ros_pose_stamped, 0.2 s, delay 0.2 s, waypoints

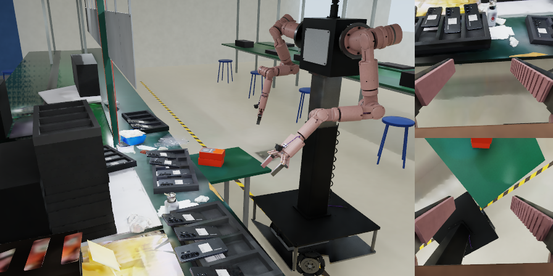R 210 -381 121, 14 -10 -98, -52 -85 1, 81. L 570 447 192, 74 1 -68, -1 -100 -2, 81. Base. Camera 1234 1697 849, -29 -89 -34, -95 31 0
right_pose: {position: {x: 0.2103, y: -0.3811, z: 0.1210}, orientation: {x: 0.959, y: -0.269, z: 0.082, w: 0.031}}
right_gripper: {position: 0.0811}
left_pose: {position: {x: 0.5697, y: 0.4472, z: 0.1923}, orientation: {x: -0.915, y: 0.008, z: -0.403, w: 0.008}}
left_gripper: {position: 0.0808}
base: {forward: 0.0000, left: 0.0000, turn_left: 0.000}

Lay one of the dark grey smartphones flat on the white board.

right_pose: {position: {x: 0.2104, y: -0.3815, z: 0.1209}, orientation: {x: 0.959, y: -0.267, z: 0.084, w: 0.033}}
left_pose: {position: {x: 0.5692, y: 0.4465, z: 0.1924}, orientation: {x: -0.915, y: 0.007, z: -0.403, w: 0.009}}
base: {forward: 0.0189, left: 0.0068, turn_left: 0.012}
